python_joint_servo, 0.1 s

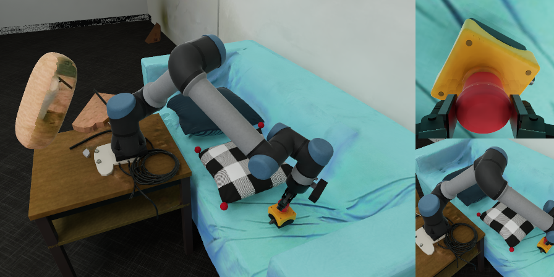R joints -240 -41 72 -106 -90 -1, 456 -530 115, -14 23 -96, -86 -52 0, 39. Camera -90 -1119 932, 32 75 -58, 92 -39 0
arm.servo_j([-4.193, -0.716, 1.262, -1.845, -1.578, -0.022])
arm.gripper.move(0.039)

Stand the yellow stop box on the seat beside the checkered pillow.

arm.servo_j([-4.190, -0.680, 1.254, -1.877, -1.578, -0.022])
arm.gripper.move(0.000)
